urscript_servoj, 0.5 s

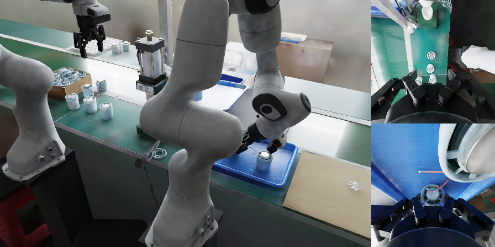R joints 3 17 -19 -148 61 129 -28, 359 -314 20, -2 64 -77, -100 -3 0, 52. L joints 0 -41 -1 -154 -1 111 45, 320 305 295, -4 0 -100, -100 1 4, 85. Camera -515 -587 744, 72 40 -57, 48 -88 -1
servoj([0.0445, 0.3005, -0.3337, -2.5853, 1.0668, 2.2530, -0.4923]) # right
rq_move(100) # right
servoj([-0.0011, -0.7137, -0.0113, -2.6929, -0.0118, 1.9450, 0.7878]) # left
rq_move(0) # left

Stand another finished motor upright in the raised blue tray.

servoj([0.0518, 0.1868, -0.3595, -2.6175, 0.9684, 2.2261, -0.3892]) # right
rq_move(219) # right
